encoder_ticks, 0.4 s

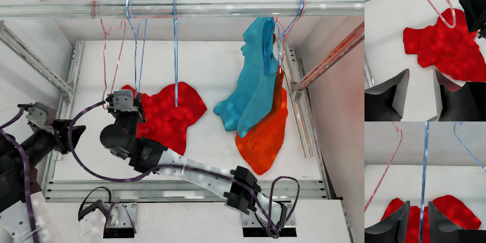R joints 69 132 124 4 70 0, 359 175 312, 100 -3 -2, -3 -100 2, 28. L joints 34 57 70 -52 53 32, 259 334 325, 83 -41 -38, -43 -90 1, 36. Camera 58 37 900, 35 -2 -94, -1 -100 1
2828,3550,3460,2099,2849,2051,28,2439,2698,2842,1452,2656,2410,36

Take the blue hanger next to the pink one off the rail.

2818,3551,3464,2101,2832,2036,27,2439,2698,2842,1453,2656,2410,36
